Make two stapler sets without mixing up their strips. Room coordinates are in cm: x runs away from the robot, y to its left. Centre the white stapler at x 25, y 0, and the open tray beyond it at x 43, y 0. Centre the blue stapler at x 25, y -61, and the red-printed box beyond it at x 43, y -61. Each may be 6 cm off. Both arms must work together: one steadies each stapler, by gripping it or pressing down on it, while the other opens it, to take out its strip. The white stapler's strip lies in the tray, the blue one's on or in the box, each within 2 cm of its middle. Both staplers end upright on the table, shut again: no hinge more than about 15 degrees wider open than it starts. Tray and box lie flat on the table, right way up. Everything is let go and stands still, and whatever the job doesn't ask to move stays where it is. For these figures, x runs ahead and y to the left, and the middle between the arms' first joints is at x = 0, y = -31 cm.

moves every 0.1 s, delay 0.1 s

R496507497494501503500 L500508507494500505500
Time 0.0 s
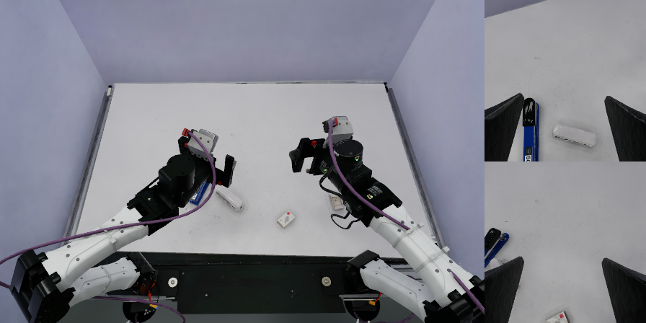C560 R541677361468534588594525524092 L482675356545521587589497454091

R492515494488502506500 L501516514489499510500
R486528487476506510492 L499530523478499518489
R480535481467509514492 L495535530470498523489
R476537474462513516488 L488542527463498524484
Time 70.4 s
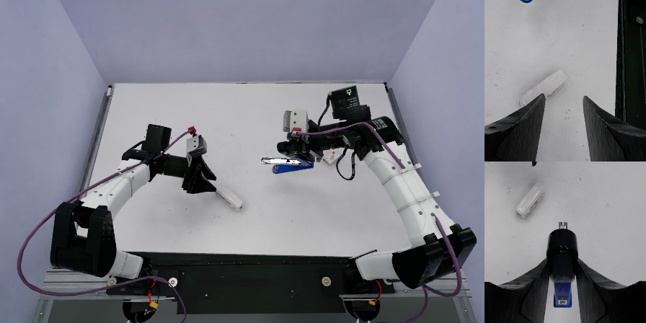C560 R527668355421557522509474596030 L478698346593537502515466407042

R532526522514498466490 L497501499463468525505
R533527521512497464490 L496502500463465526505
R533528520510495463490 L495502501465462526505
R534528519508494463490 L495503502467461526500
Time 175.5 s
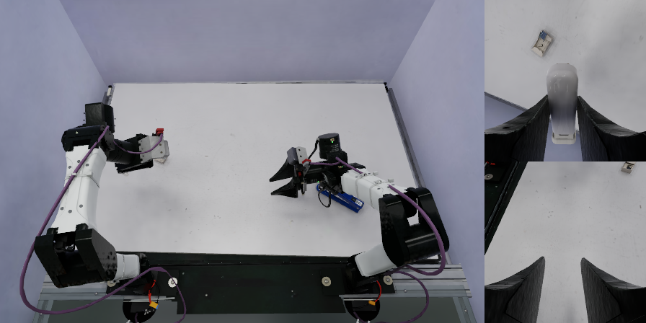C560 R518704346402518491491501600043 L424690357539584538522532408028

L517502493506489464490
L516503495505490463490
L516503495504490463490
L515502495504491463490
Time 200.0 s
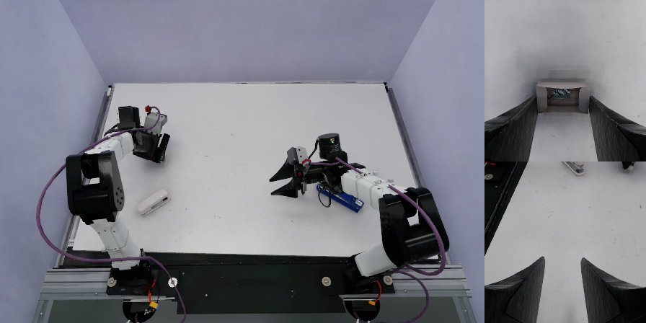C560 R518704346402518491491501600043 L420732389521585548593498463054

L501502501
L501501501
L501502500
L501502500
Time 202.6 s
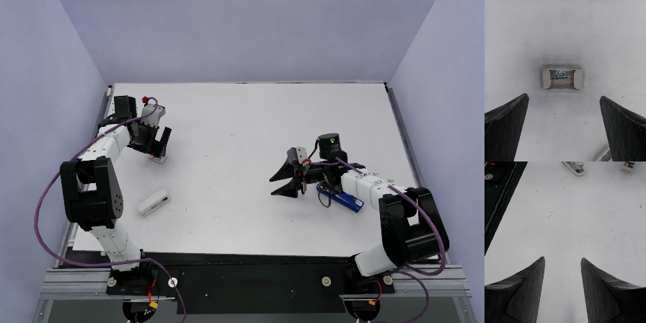C560 R518704346402518491491501600043 L421717388520585549593499463080

L493464482
L496478486
L499488491
L499490495
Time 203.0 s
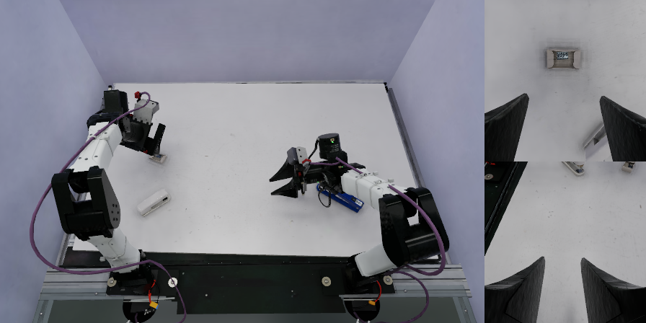C560 R518704346402518491491501600043 L419709383519586548593499464080

L498492497501501499500
L498494497
L498494497
L498494497
L499494497
L498494497
L499494497
L499494497
L499494497
L500494497
L500494497
L500494497
L501494497
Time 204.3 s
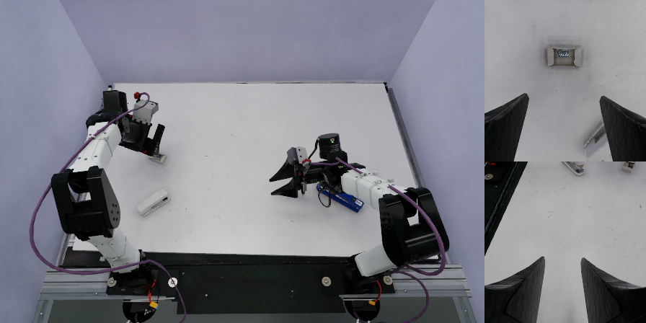C560 R518704346402518491491501600043 L419709383519586547593499463080

L501494497
L501494497
L501494497
L501494497
L501495498
L501497498
hold
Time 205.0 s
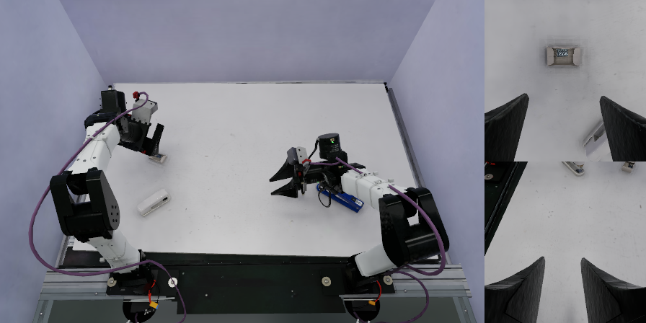C560 R518704346402518491491501600043 L419708383520585548593499463080

hold
hold
hold
hold
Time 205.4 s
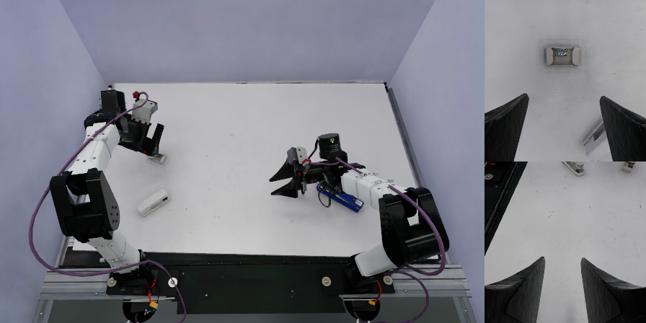C560 R518704346402518491491501600043 L419708383521585548593499463080

hold
hold
hold
hold
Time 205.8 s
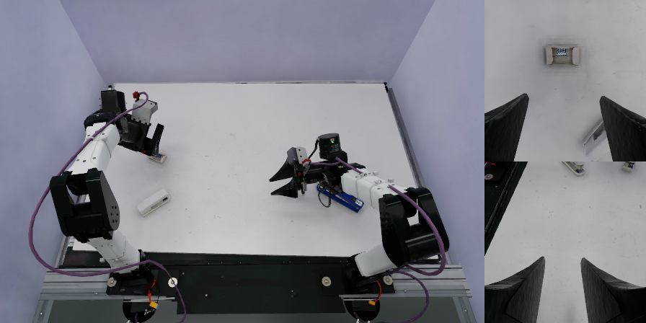C560 R518704346402518491491501600043 L419708382521585548593499463080

hold
hold
hold
hold
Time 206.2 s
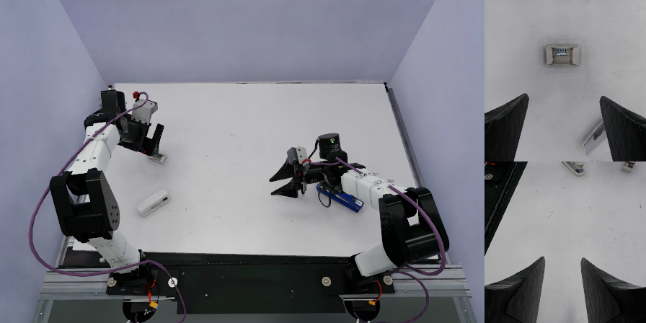C560 R518704346402518491491501600043 L419708382521585548593499463080

done
